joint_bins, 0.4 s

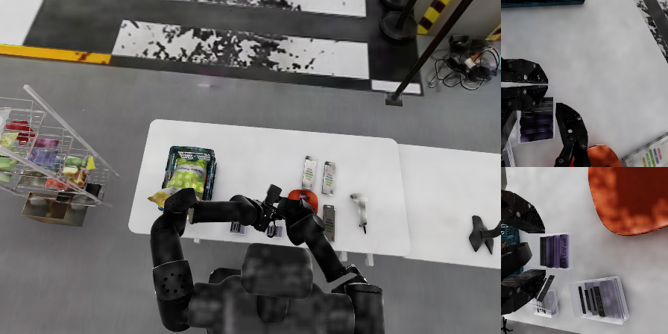R joints -11 -14 32 -97 -155 -41 -53, 400 -2 73, 20 58 -79, -94 34 1, 56. L joints -62 24 -102 -93 107 21 70, 414 39 79, 47 8 -88, -32 -91 -26, 2. Camera 36 59 1457, 37 2 -93, 8 -100 1

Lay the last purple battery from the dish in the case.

135 118 123 112 127 124 122 148 128 128 128 128 128 128 128 0
